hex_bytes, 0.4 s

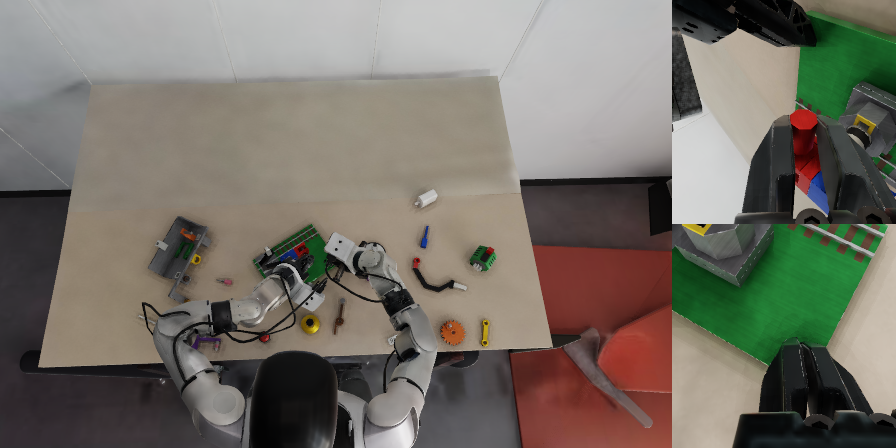R 0 1069 345, -59 76 28, 43 0 90, 2. L -55 1002 322, 43 67 60, -57 72 -40, 14. Camera 1092, 1 92 38, 100 -1 0

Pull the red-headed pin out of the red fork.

79B7E7829800800800FB8800800800800800800FFF
